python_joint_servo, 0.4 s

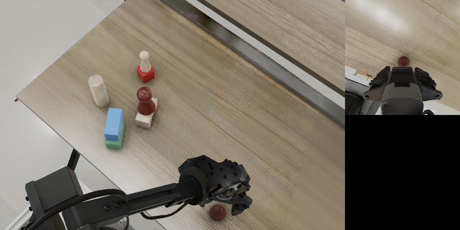R joints -24 -9 44 -2 54 -51, 201 -91 74, 0 -1 -100, 44 -90 1, 48. Camera 7 -146 833, 32 27 -91, 65 -76 0
arm.servo_j([-0.425, -0.154, 0.763, -0.037, 0.943, -0.888])
arm.gripper.move(0.048)

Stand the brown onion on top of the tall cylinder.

arm.servo_j([-0.436, -0.122, 0.778, -0.037, 0.906, -0.888])
arm.gripper.move(0.050)
